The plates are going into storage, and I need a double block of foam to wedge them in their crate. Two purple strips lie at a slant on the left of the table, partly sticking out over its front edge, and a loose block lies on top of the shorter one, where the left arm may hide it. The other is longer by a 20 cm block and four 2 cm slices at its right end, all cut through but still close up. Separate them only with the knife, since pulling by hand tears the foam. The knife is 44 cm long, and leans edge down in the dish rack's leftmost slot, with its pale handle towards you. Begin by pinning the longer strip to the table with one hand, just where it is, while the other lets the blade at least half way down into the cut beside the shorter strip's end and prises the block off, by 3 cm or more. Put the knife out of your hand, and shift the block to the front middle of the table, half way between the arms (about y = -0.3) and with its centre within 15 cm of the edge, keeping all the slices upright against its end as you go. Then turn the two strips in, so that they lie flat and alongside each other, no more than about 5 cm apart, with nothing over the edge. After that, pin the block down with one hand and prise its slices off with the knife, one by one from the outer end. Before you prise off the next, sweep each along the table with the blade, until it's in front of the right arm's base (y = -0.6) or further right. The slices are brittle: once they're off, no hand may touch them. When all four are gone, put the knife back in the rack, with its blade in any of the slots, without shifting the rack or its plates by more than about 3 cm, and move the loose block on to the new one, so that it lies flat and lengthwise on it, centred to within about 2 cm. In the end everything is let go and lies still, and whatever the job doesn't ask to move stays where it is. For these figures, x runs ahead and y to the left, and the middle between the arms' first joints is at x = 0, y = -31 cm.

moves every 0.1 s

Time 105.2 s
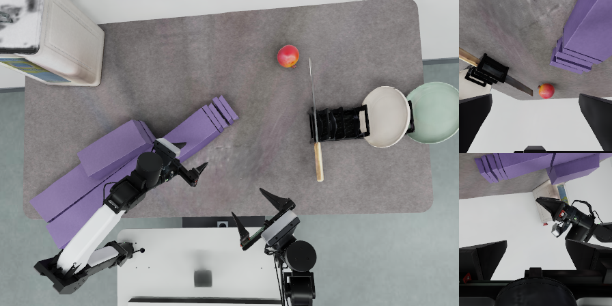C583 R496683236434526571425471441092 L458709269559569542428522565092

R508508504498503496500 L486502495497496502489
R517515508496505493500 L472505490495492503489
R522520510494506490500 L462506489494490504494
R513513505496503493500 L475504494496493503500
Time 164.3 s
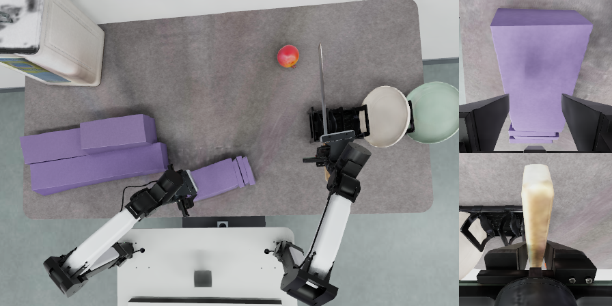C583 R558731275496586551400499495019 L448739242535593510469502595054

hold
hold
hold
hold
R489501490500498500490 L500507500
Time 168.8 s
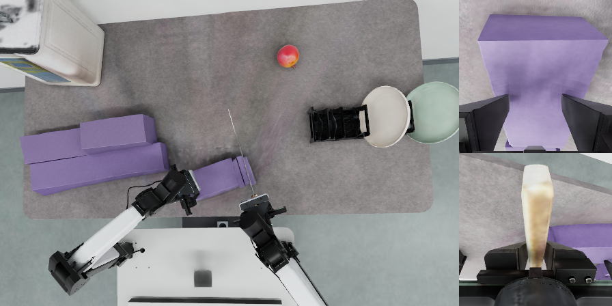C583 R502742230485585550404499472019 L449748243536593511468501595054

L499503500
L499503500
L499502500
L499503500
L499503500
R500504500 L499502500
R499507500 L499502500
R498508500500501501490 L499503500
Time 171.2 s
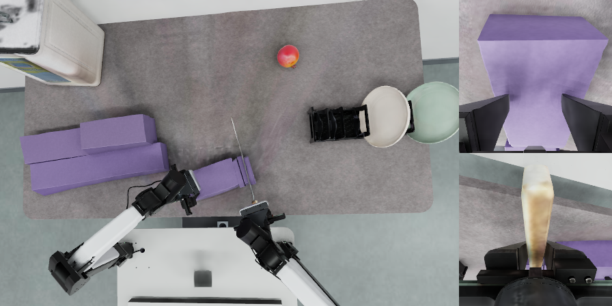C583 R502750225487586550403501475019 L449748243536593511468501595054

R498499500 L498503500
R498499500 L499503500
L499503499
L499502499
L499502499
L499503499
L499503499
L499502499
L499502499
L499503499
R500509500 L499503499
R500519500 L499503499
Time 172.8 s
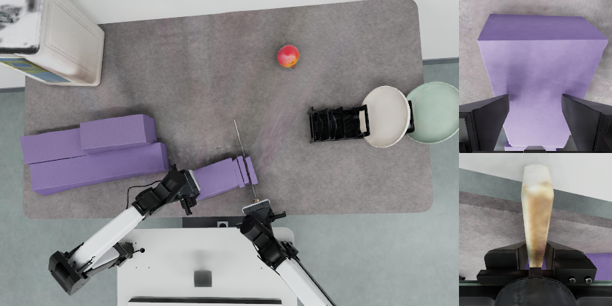C583 R504759225487586550403499475019 L449748243536593511468501595054

R518501504500502500490 L499502499
R523502502499504499490 L499503499
R531503497499508499490 L499503499
R535503494499512499490 L499502499
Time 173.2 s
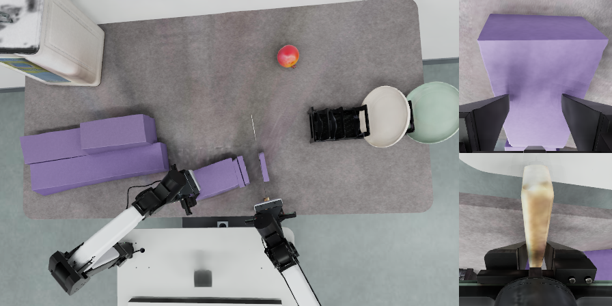C583 R514759226491585552401498486019 L449748243536593511468501595054

R537503493498508499490 L499503499
R536502494498502499490 L499503499
R533502494499496499490 L499503499
R530501495499491500490 L499502499
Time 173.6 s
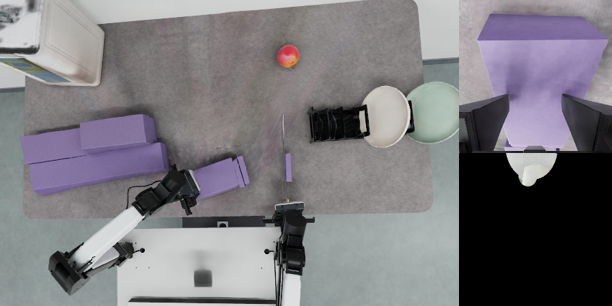C583 R530760225499586551400500497019 L449748243536593511468501595054

R525500497500490501490 L499502499
R522498501502489501490 L498503499
R517496505503491500490 L499503499
R514495506503493500490 L499503499
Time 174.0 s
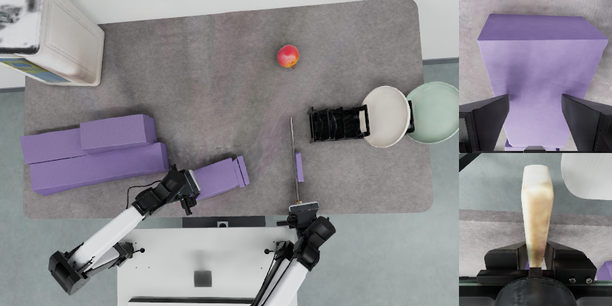C583 R540760223497587549400501492019 L449748243536593511468501595054

R497486505503495502490 L499502499
R482476504504496503490 L499502499
R475461501503497504490 L498503499
R476451497500500504490 L498503499
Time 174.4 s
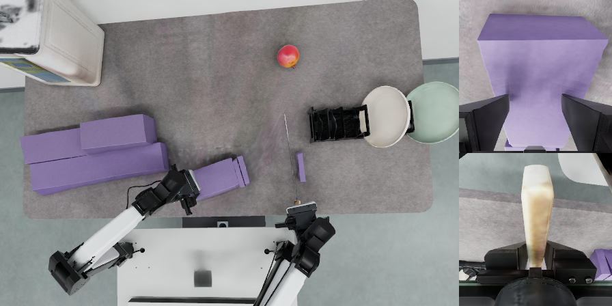C583 R537749225496586552401503487019 L449748243536593511468501595054

R467456500499498504490 L499503499
R456467502499496505490 L499502499
R455485503499497505490 L498502499
R461495505499499504490 L498503499
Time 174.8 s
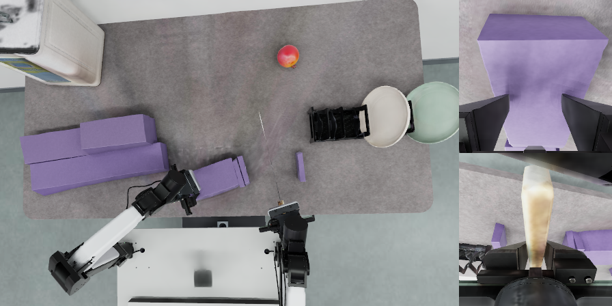C583 R521739226489586550403501477019 L449748243536593511468501595054

R464499508500500503490 L498503499
R464500510500499502490 L499502499
R467499510501499502490 L499502499
R473498510501500502490 L498503499
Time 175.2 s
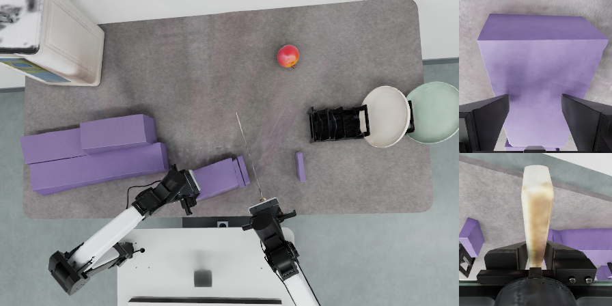C583 R508740227486587548404500472019 L449748243536593511468501595054

R477497509502500501490 L498503499
R487497506 L499502499
R491500505 L499502499
R492503504 L498503499
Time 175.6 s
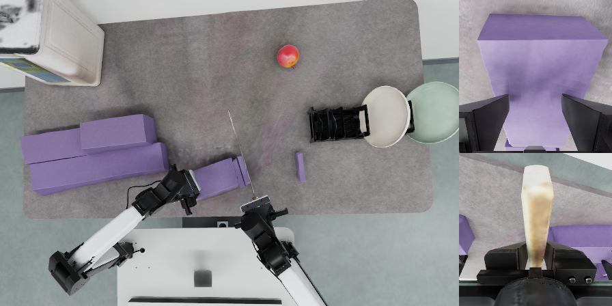C583 R502740229485586549404500471019 L449748243536593511468501595054

R491504504 L498503499
R493505503 L499503499
R495505502 L499502499
R495505502500500500490 L498503499
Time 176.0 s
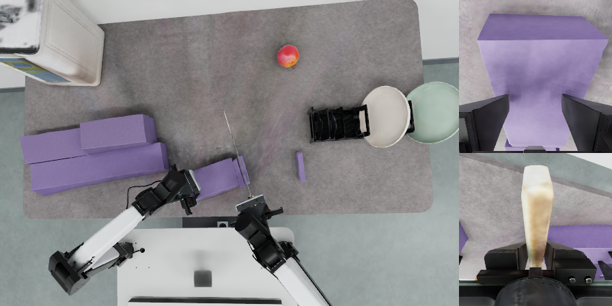C583 R499742229484586549404499471019 L449748243536593511468501595054

R495505502 L498503499
R494505502 L499502499
R496504502 L498503499
R500502502 L498503499
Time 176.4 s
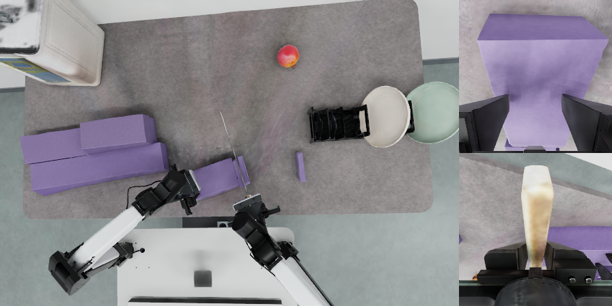C583 R497743230483586548405498470019 L449748243536593511468501595054

R502501502 L499503499
R502501501 L499502499
R502500501 L498503499
R502500501 L498503499
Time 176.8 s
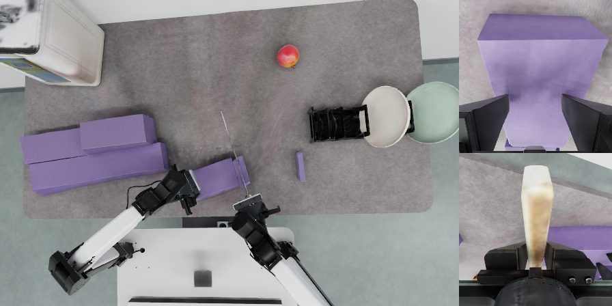C583 R497743230484586549404499470019 L449748243536593511468501595054

L498502499
L498503499
L498503499
L498503499
L498503499
L498502499
L498502499
L498503499
R500504500 L498503499
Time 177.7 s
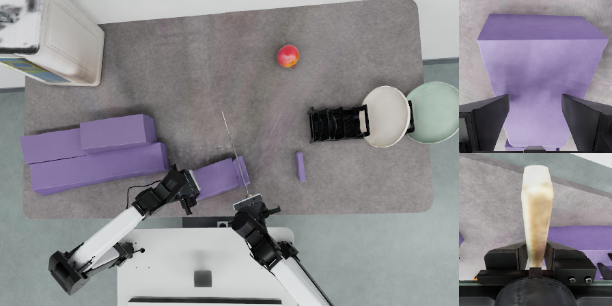C583 R497744230484586549404499471019 L449748243536593511468501595054

R500507500 L498502499
R499509500 L498503499
R499508501502500501490 L498503499
R499505497 L498503499
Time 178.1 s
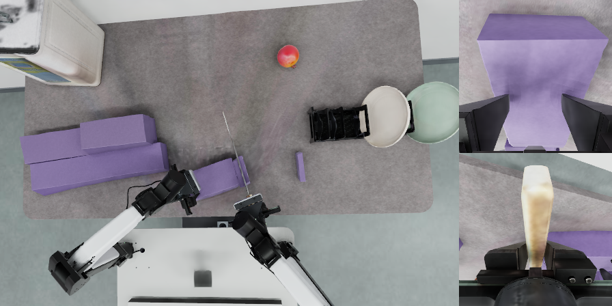C583 R497747229485586549404500471019 L449748243536593511468501595054

R499502493 L498503499
R499500491 L498502499
R501502490 L498503499
R502501494 L498503499
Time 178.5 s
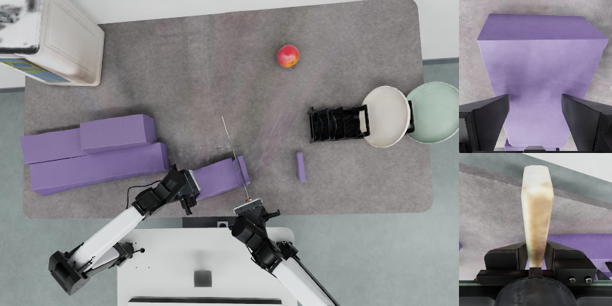C583 R497747226484585550404499471019 L449748243536593511468501595054

R502501495 L498503499
R501501494 L498503499
R501501494 L498502499
R502504496 L498502499
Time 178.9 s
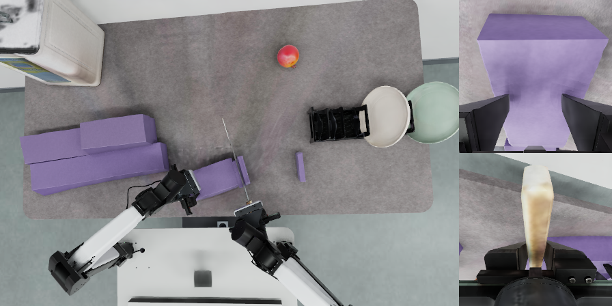C583 R497748224484585550404499471019 L449748243536593511468501595054

R502506499 L498503499
R501505500 L498503499
R500502501 L498503499
L498503499
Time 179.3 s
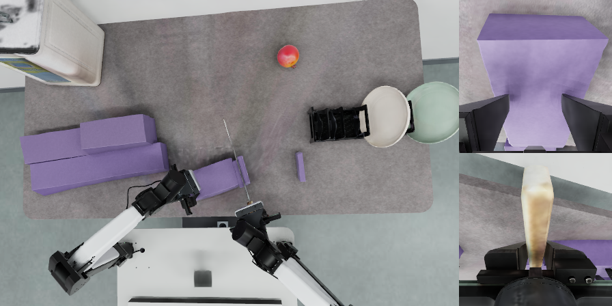C583 R498750224484586549404499471019 L449748243536593511468501595054

L498503499
L498503499
L498503499
L498502499
L498502499
L498503499
L498503499
L498503499
L498503499
L498503499
L498503499
R500509500 L498503499
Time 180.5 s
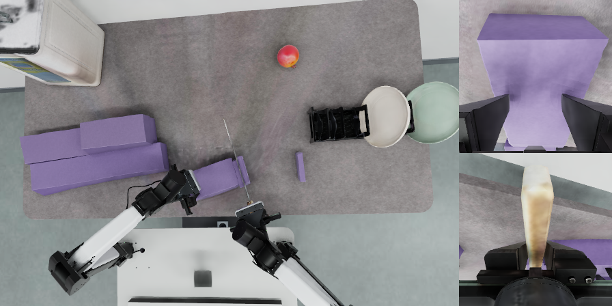C583 R498750224484585550404499471019 L449748243536593511468501595054

R500519500 L498503499
R501523501 L498502499
R501521502 L498503499
R505512503 L498503499
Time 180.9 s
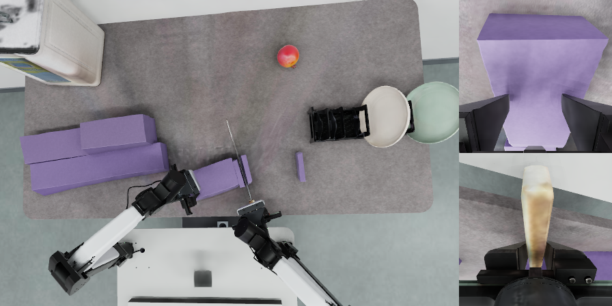C583 R500758225485585550404500472019 L449748243536593511468501595054

R509504503 L498503499
R515501503499502501490 L498503499
R519502501498505500490 L498503499
R526503497498510500490 L498503499
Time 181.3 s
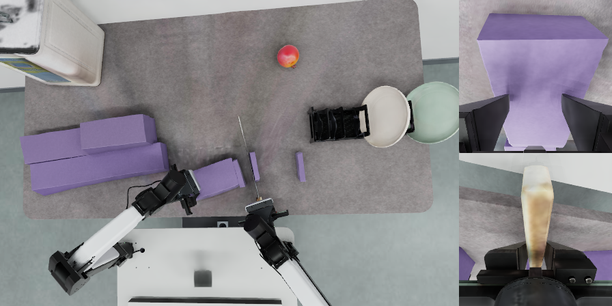C583 R507758227489584552402500479019 L449748243536593511468501595054

R529502494498515500490 L498503499
R533502493498511500490 L498502499
R536502494498506500490 L498503499
R534503493498498500490 L498503499
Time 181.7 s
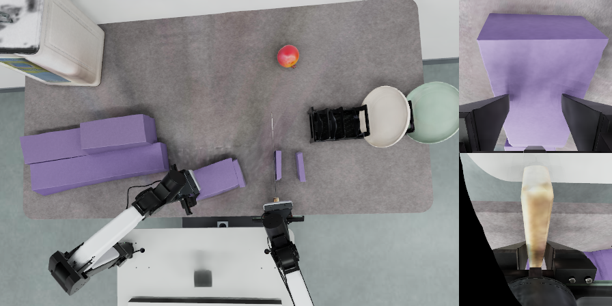C583 R522759226499584554400501497019 L449748243536593511468501595054

R529503493498492501490 L498503499
R524501495498490502490 L498503499
R519500499500488502490 L498503499
R513497503502489503490 L498503499
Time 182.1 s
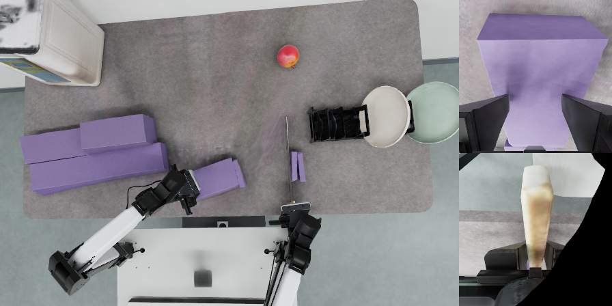C583 R535760223498587549400501494019 L449748243536593511468501595054

R510495506504492502490 L498503499
R494485505504494503490 L498503499
R479475504503495503490 L498503499
R473459502503497505490 L498503499
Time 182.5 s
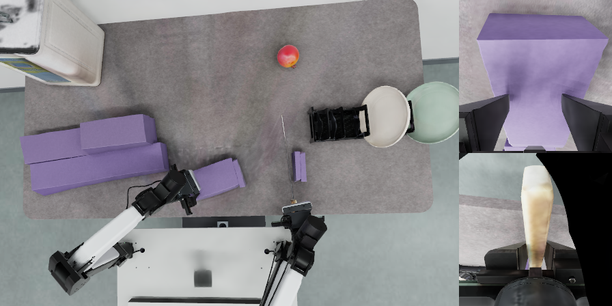C583 R534754225497586551401504487019 L449748243536593511468501595054

R476450499501500505490 L498503499
R466455500500499505490 L498503499
R455466501499497505490 L498503499
R454484501499498506490 L498503499
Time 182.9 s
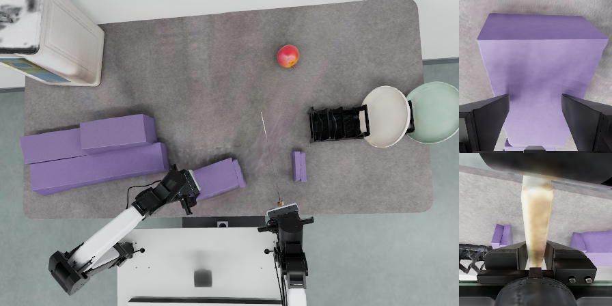C583 R521739225492585552402503480019 L449748243536593511468501595054

R460495504499501505490 L498503499
R462500505499501504490 L498503499
R461498507501501503490 L498503499
R463497508501500503490 L498503499
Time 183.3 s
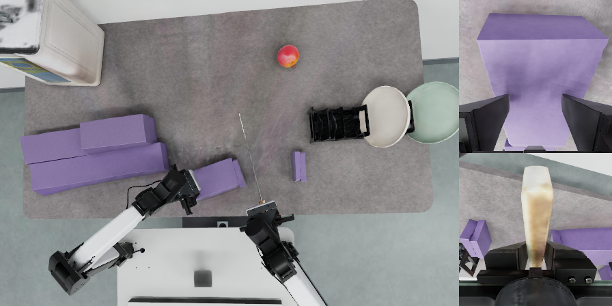C583 R506740226489586550403502476019 L449748243536593511468501595054

R469497507501500503490 L498503499
R475497506501500503490 L498503499
R486497504 L498503499
R489501503 L498503499
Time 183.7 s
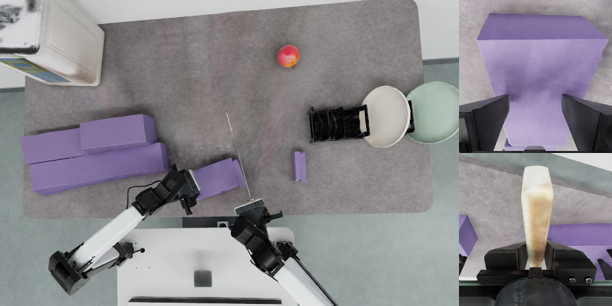C583 R499740227487586550403501475019 L449748243536593511468501595054

R489504502 L498503499
R488505501 L498503499
R491506501 L498503499
R494505501 L498503499
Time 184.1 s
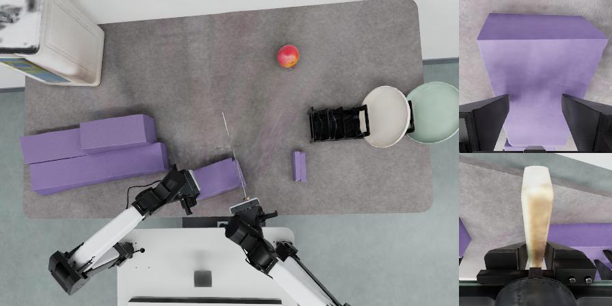C583 R495741228487585550403500475019 L449748243536593511468501595054

R494505501 L498503499
R493505500 L498503499
R493505500500500500490 L498503499
R496504500 L498503499
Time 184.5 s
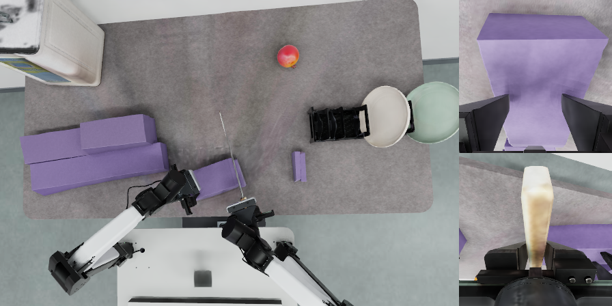C583 R492743228486585550403500474019 L449748243536593511468501595054

R499502501 L498503499
L498503499
L498503499
L498503499
L498502499
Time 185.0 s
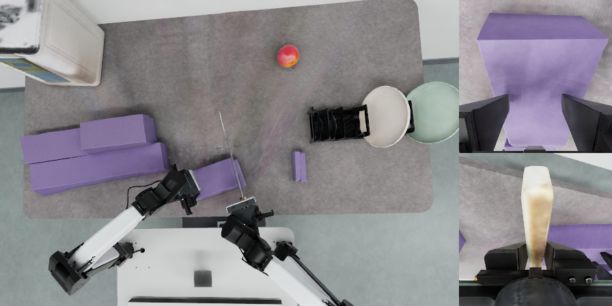C583 R492743228486585551403500475019 L449748243536593511468501595054

L498503499
L498503499
L498503499
L498503499
L498503499
L498503499
L498502499
L498503499
R500504499 L498503499
R499507499 L498503499
R499509499 L498503499
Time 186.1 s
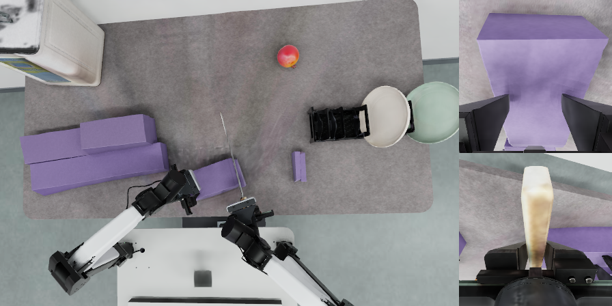C583 R492745228487586550403500475019 L449748243536593511468501595054

R498509500 L498503499
R498506496 L498502499
R498503492 L498503499
R498502490 L498503499
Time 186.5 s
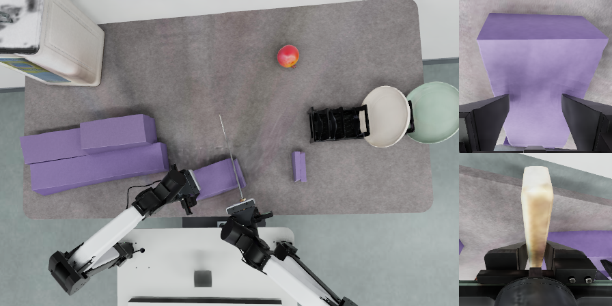C583 R492747226487585551403500475019 L449748243536593511468501595054

R499502489 L498503499
R501502493 L498503499
R501502493 L498503499
R501502492 L498503499
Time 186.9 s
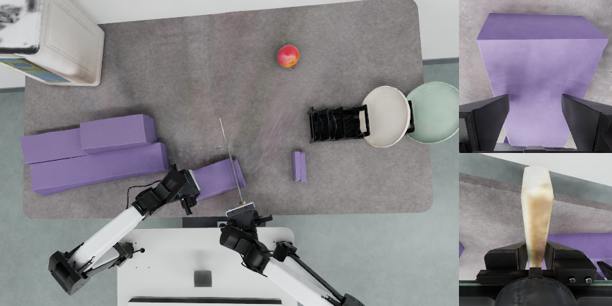C583 R491747224487585551403500475019 L449748243536593511468501595054

R501502492 L498503499
R502505495 L498503499
R504507499 L498503499
R503506500 L498503499
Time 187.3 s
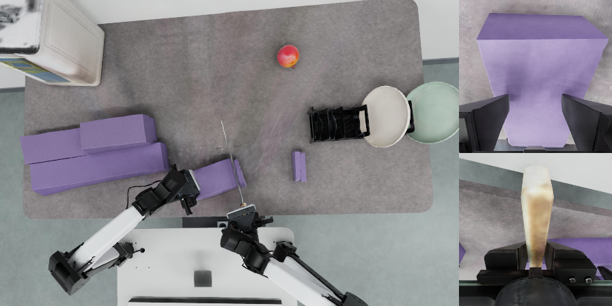C583 R492749222488585551403500476019 L449748243536593511468501595054

R501502500 L498503499
L498503499
L498503499
L498503499
L498503499
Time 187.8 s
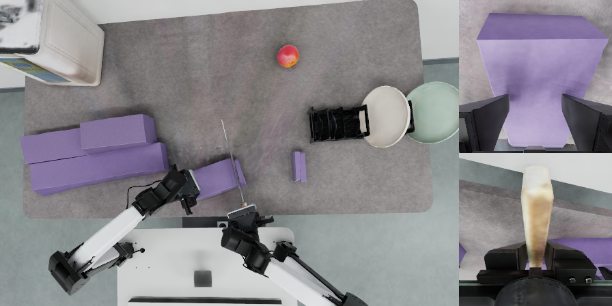C583 R492749222487585551403500476019 L449748243536593511468501595054

L498503499
L498503499
L498503499
L498503499
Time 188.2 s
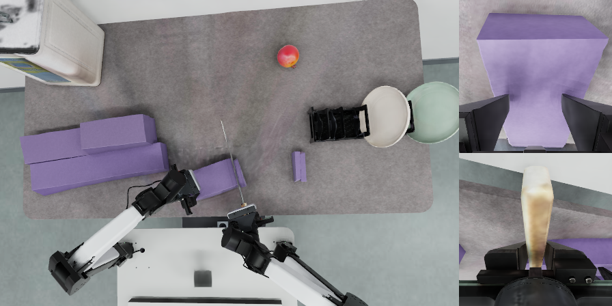C583 R492750222487585551403500475019 L449748243536593511468501595054

L498503499
L498503499
L498503499
L498503499
R500510500 L498503499
R500520500 L498503499
R501523500 L498502499
R501521502 L498502499
